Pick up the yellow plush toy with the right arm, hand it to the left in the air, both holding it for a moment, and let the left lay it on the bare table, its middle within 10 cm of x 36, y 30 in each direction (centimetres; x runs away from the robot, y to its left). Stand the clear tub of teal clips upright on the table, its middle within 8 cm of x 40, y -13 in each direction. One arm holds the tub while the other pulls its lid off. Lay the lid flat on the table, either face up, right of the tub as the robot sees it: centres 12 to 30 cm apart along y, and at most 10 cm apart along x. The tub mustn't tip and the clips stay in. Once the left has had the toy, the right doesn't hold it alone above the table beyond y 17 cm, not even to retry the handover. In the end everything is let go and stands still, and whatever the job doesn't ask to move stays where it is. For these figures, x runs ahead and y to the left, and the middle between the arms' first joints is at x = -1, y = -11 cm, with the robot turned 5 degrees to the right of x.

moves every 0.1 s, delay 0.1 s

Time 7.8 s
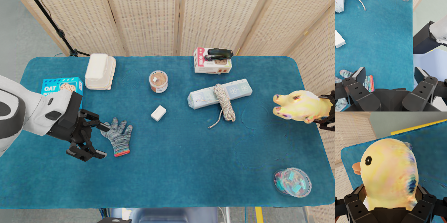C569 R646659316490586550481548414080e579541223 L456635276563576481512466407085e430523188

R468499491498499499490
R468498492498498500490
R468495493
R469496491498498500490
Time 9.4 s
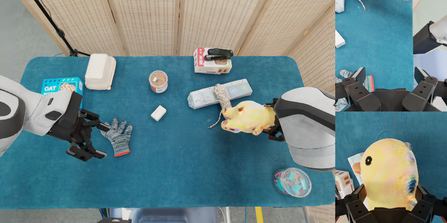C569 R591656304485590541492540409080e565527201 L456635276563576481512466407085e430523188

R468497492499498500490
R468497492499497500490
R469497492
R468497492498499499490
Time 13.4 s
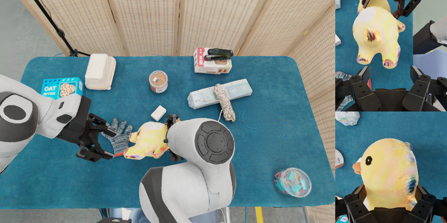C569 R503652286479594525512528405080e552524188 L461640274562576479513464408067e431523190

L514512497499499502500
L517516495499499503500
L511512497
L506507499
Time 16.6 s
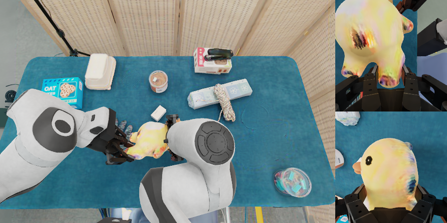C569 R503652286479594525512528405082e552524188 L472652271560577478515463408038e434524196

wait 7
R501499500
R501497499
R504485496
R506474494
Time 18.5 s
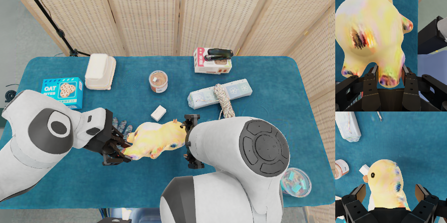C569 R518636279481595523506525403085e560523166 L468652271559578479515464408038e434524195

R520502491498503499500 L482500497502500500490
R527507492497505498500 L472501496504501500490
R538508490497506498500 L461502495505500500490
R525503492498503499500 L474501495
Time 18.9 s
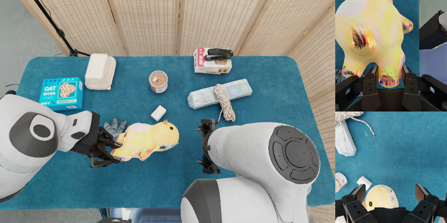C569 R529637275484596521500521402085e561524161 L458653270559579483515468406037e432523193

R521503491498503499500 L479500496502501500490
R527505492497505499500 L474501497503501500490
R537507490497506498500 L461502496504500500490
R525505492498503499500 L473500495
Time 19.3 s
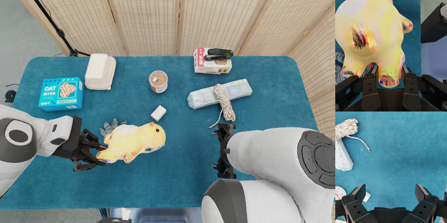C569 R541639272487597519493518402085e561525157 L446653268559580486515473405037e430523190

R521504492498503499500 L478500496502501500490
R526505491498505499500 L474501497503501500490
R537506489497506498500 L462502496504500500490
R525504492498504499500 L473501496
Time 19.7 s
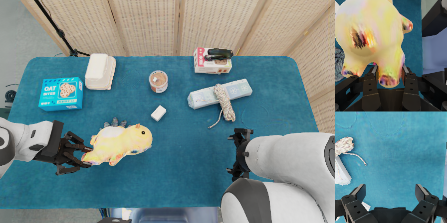C569 R552642269490598517487515402085e561526155 L435654267559580490514477404037e428523189

R522504493498504499500 L478501498502501500490
R527506492498504499500 L474502498503501500490
R536508489497505499500 L462503496504500500490
R525504492498504499500 L473502496
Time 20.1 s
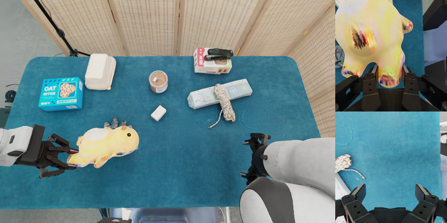C569 R564644265492599514480512403085e560526153 L423654265558581494514482403037e426524190

R522503493498504499500 L477501498502501500490
R526505492497505499500 L473502498503501500490
R536507489496505498500 L462503496504500500490
R525506493497503499500 L473501496
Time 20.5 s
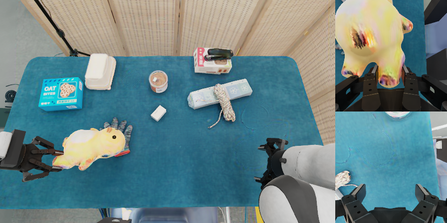C569 R575646262494599511474509404085e559526154 L411655264558581497514487402037e425524192

R522504494498504499500 L477501498502501500490
R527505493498505499500 L473502498503501500490
R537507490497506498500 L462503495504500499490
R525505494497503499500 L474501496
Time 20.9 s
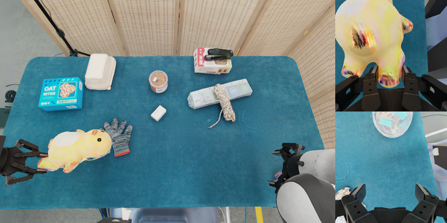C569 R587648258496600508467507406085e559525157 L398655262558582501514491401037e423525195

R522504495497503499500 L478502500502500500490
R527505493497505499500 L475505500503500500490
R537507489497506499500 L465507496504500500490
R525505494498503499500 L475505496
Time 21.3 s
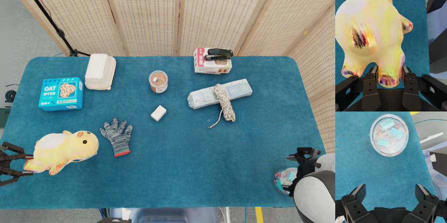C569 R599650255498600505461503408085e559524161 L387656261558581504514496401037e421526200

R522505495498503499500 L483509501502501500490
R526506493497505498500 L485515502
R537507490497506498500 L477522498502500500490
R526505495498504499500 L483516499
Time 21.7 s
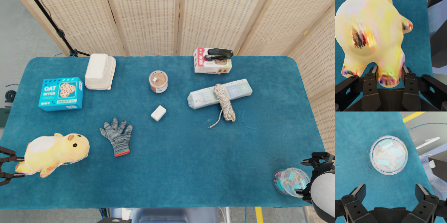C569 R610652252500600501455501411085e561523166 L378661260558581506513498401037e418529208

R508502499 L490518502
L494522502
R498500500 L493528501
L495517501
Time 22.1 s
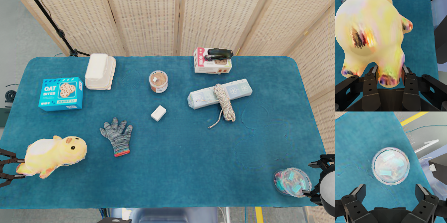C569 R615653251500600500453500412085e563523169 L374669259558581507513499401037e414533217

L497510503
L497510501
L497515500
L497514501
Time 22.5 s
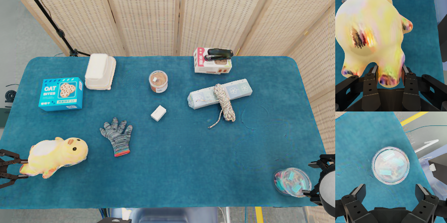C569 R615653251500600500453500412085e563523169 L373675259558581507513499401037e412536222

L498508503
L498506501
L498508500
L498510500
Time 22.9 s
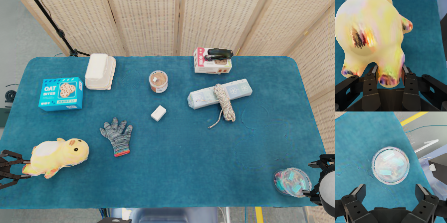C569 R615653251500600500453500412085e563523169 L372678259558581507513499401037e411538225

L498509501
L499505501
L499503501
L499502501
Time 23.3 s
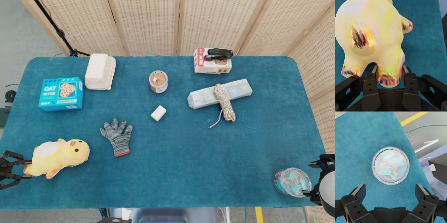C569 R615653251500600500453500412085e563523169 L372680259558581507513499401037e410540227

L499502501
L499502501
L499502501
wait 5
R504504498502500503500 L500500500500500500528
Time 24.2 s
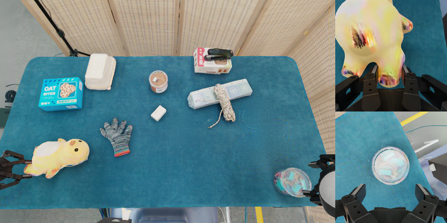C569 R615653251500600500453500412085e563523169 L371680260558581507513499401037e410540228

R509508495504500507500 L500500500500500500528
R517516492507499513500 L499498500500500500528
R522520491509499516500 L498495499500500499520
R524521493510500517500 L492487498500500499510
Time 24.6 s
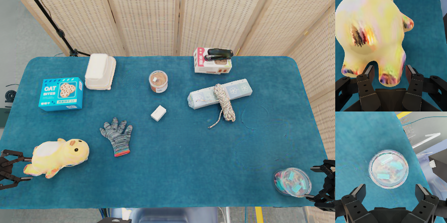C569 R619657247488599507453500412085e567523172 L371681260558581507513500401060e410540227

R523520493509500517500 L487479496
R520519495508499515500 L488468498500500499519
R520519495508499513500 L493463500500501497519
R515516496507500511500 L497467501500501497515
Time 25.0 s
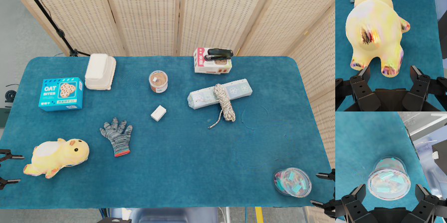C569 R627665243465592518453500412085e577525186 L366672260559581508513500401074e410538224

R511520497505500508500 L507472504499502496506
R508526499504500506500 L518473506499502495500
R505530501503500505500 L522472508500502495500
R503530502502500503500 L523474508500502496500
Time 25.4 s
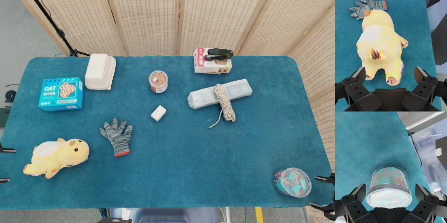C569 R631675241455586523453500412085e584531201 L370660263564577506511499401085e412534218

R502527504 L527478507500502495500
R498526505 L528481509499503495500
R500517502 L529485510499502495500
R502506501 L530488509500502495500
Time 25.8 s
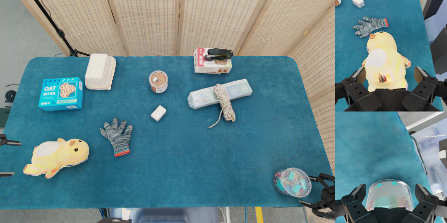C569 R630685242453585524454499411085e589537211 L380651267569573504507499400085e415531213

R503497502 L530491508500501496500
L519494505
L514495503500501498500
L514495503
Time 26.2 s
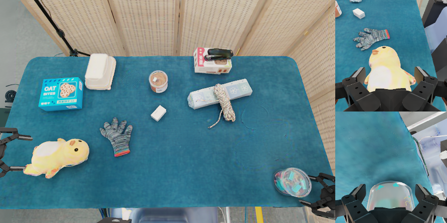C569 R631685242453585525453500412085e590537211 L390648270572569503505498400085e418529211

L517496504500501497500
L514496504
L510497501
L508496501500500499500
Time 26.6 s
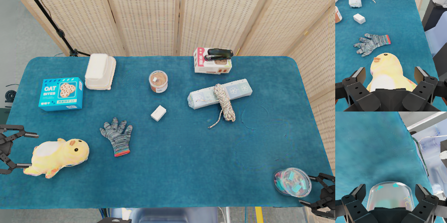C569 R631685242453585525453500412085e590537211 L395647272574567502504498400085e419529211

L508496501
L508497501500501498500
L509497501
L507497501
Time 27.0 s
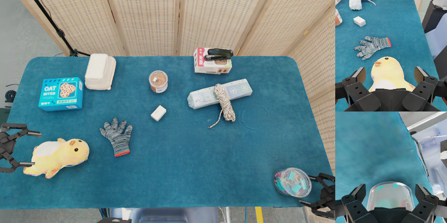C569 R631686242453585525453500412085e590537211 L398647273575566502504499400085e419529210

L504498500
L502499498
L501499498
L501499498
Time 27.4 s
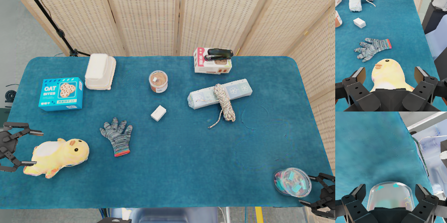C569 R631686242454585525453500412085e590537211 L399646274575566502504499400085e419529210

L501498498
L501498498
hold
hold
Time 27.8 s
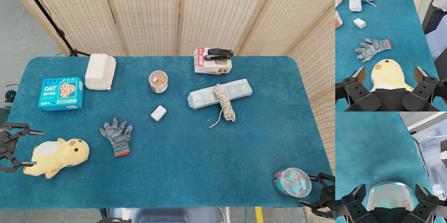C569 R631686242454585525453500412085e590537211 L399646274575566502504499400085e420528210

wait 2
R496501502 L508502501
R491501504 L516503503500501499500
R488501506 L528506505500501498500
R488499506 L533507507500500498500
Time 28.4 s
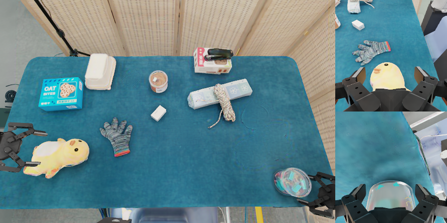C569 R629686244453585525453500412085e590537212 L404647274576565501502498400085e420528209

R492498504 L524506504
R491499503 L524505504501500499500
R489499504 L528504505501500497500
R490499505 L526505505
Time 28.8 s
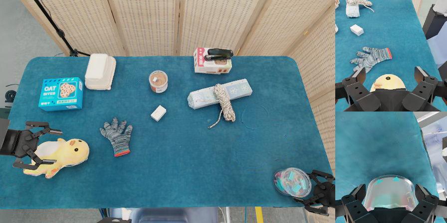C569 R625686245453585525453500412085e588536211 L415649275578563500502498400085e422528208

R486499508500499500500 L525507505501500499500
R481499510500498500500 L526505505501500499500
R482499508 L524504504
R481499509500498500491 L526506505500501499500
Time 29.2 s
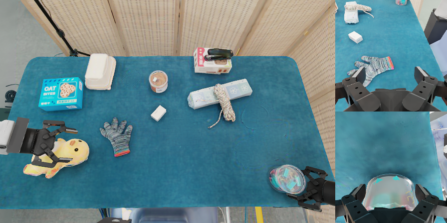C569 R620686249453585524455500411085e586535211 L426651277579561499500499400085e424527209

R480499510500498500491 L527505506500500497500
R482499508500498500494 L524505504
R476501510499498500500 L523508505
R472499512500497501500 L522506505501500499500
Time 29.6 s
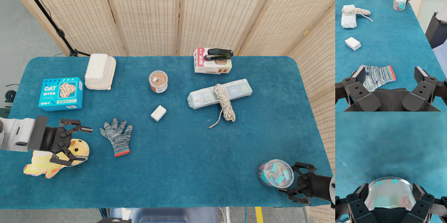C569 R612686252452585522458500409076e583534211 L437653279581559499499498400085e426527210

R470499514 L526505505
R469499514500498499500 L525506505500501498500
R469499513500497499500 L522506505
R465498513500496500500 L524506505500500498500
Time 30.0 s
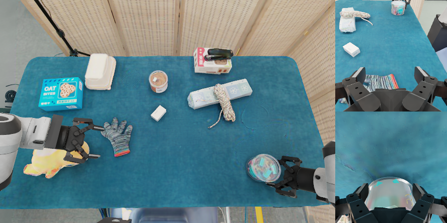C569 R601686258451585520462500408076e579533211 L447655280582557498498498400085e428528211

R477499509 L516504504
R479499508500499500500 L516504503501500499500
R475499509500498500500 L518505504501500498500
R463499513500496500500 L526507505
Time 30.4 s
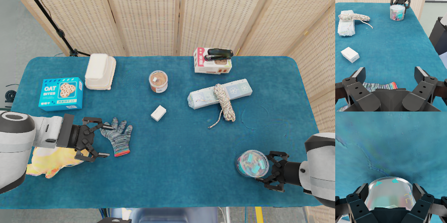C569 R591686262450585519465500406076e575533211 L454656281583555498498499400085e430528213

R475500509 L517507504
R479499507500499500500 L514506503500500499500
R476499508500498501500 L517506502500500498500
R463499512500496500500 L526510503501501498500
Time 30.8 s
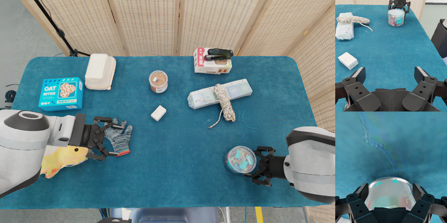C569 R580686266450585516469500405076e572532212 L462658283584554497497499400085e432529215

R474499509 L518509504
R479499507500499500500 L514509503500500499500
R475498507501498501500 L514511503500500498500
R463499510500496500500 L523515502
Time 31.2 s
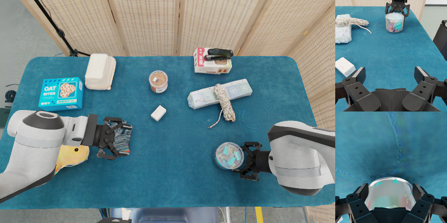C569 R569686270449585514473500404076e568532213 L470661283585552496496499400085e434530219

R474499507 L516511503
R478499506500498500500 L513511502501500499500
R476499507501498501500 L513513501
R464500510500497501500 L519520500500501498500
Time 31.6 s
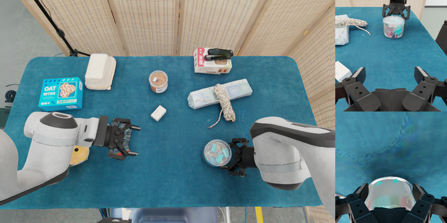C569 R557686273449585512477500403076e564532214 L477666283586551496495499400085e437533224

R474501507 L514514502
R478500506500498500500 L512512503501500498500
R476499506500497500500 L513514501
R463499508500496500500 L519521498500500498500
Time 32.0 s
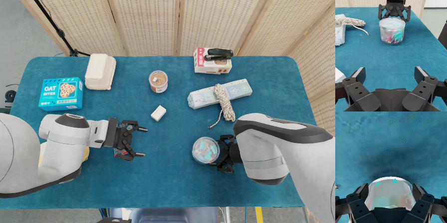C569 R546686276448585510481500402076e561533215 L483671283587549495494500400085e439536229

R473501506 L513515501
R478501504500498500500 L510508503
R476500505500497500500 L509506501
R463499507500496500500 L515510499
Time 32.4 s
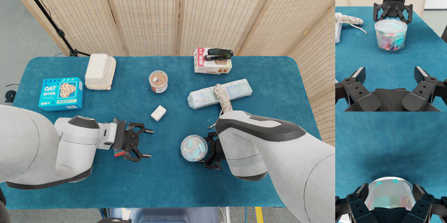C569 R535686278448585508486500401076e557534216 L488676283588548494494499400085e441540234

R473500504 L511509500
R479501503500499500500 L509505502
R482500503500498501500 L507503502
R475500504 L510504500
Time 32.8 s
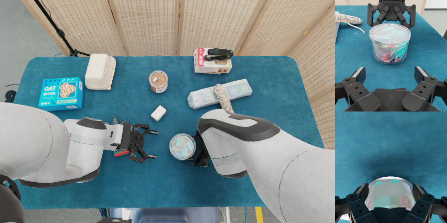C569 R524686280448585506489500401076e553535218 L493679283588548494494499400085e443541236

R482500503 L507504500
R489500502500499499500 L502502501
R490500502
R487500502500498500500
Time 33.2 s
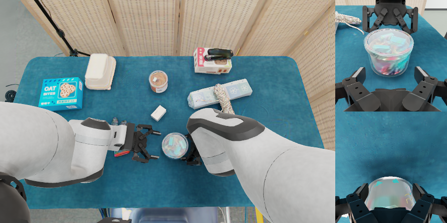C569 R517686281447585505491500400076e551536219 L495680282588548494494499400085e444541236

R488500501
R492500500
R496500500
R495500501
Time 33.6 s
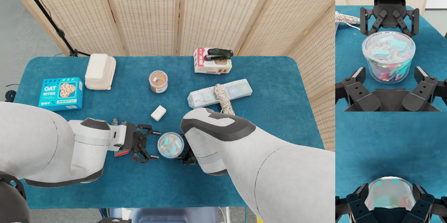C569 R513686282447585504493500400076e550536219 L495680282588548495494500400085e443542236

R493500501500499500500
R491500501
R493500500
R497500500
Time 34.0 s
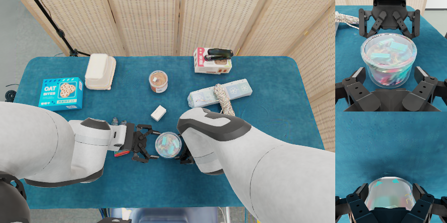C569 R511686282447585504494501400076e550537219 L495680282588548495494500400085e443542236

hold
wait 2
R512493499505495502500
R526487499511491504500
R527486498509494504500
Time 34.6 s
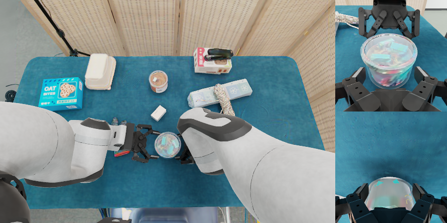C569 R513685282446584505499506400076e550536219 L495680282588548495494500400085e443542236

R518489497510494505460
R505492498512490504460
R506491499515490506460
R510490499515490506470
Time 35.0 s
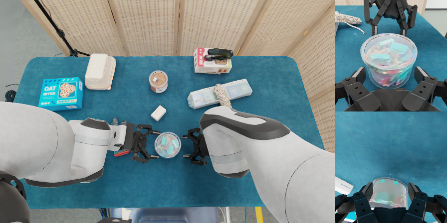C569 R519681282440579512510522403057e555533215 L495680282588548495494500400085e443542236

R508491498515489506480
R505492498514489506490
R504491499514490506500
R506492499515490506500
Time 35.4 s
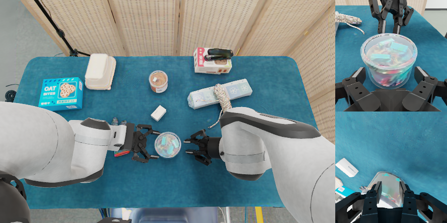C569 R522677282431570518522544413032e558533214 L495680282588548495494500400085e443542236

R504493498515489506500
R502494498515489506500
R502496499515490506500
R501497499514490506500
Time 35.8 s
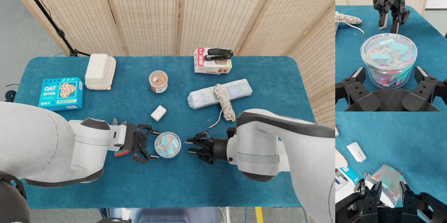C569 R523674281422559520530564429032e562533215 L495680282588548495494500400085e443542236

R500497500514490506500
R499497500514489506500
R498498500514489506500
R499499500515489506500
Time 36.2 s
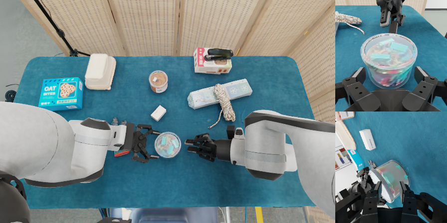C569 R522673282414548519534580450032e565536219 L495680282588548495494500400085e443542236

R497500499515489506500
R496500499514489506500
R496500499514489505500
R496500500514489505500
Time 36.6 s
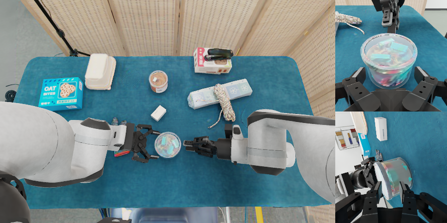C569 R520673282408537514533591474032e567540225 L495680282588548495494500400085e443542236

R496500499514489506500
R496500499514489506500
R499500499508493503500
R501499499502498501500
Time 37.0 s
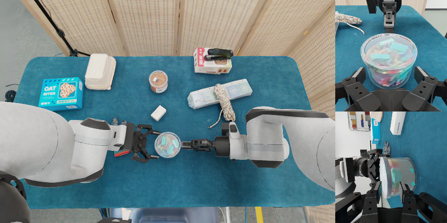C569 R518673282404528507528596497032e570545231 L495680282588548495494500400085e443542236

R501498498
R501499498
hold
hold
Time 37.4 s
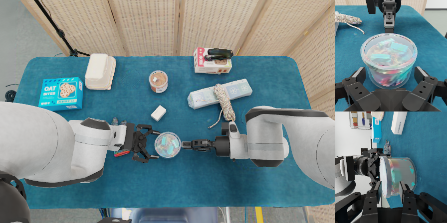C569 R518673282404528506527596499032e570545231 L495680282588548495494500400085e443542236

hold
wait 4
R495499500 L502500500
R491498500 L504499501
R490498501 L504499501
